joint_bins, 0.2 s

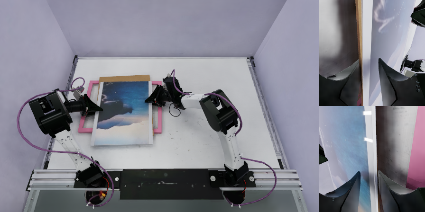R joints 34 129 78 16 -25 60, 407 83 32, 39 76 -52, -2 -56 -83, 26. L joints 30 121 74 -46 61 14, 349 346 36, 41 -76 -49, 8 -51 86, 25. Camera -156 28 934, 51 0 -86, 0 -100 0

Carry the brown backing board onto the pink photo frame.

128 128 127 129 128 128 0 128 129 129 127 129 129 36
